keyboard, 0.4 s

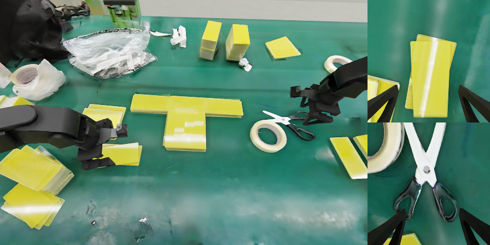R 435 472 308, -2 100 0, 24 0 97, 75. L -208 479 174, 26 96 4, 16 0 -99, 87. Base. Camera 525, 2 87 49, 100 -2 0

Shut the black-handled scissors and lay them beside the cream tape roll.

R> d7 s2
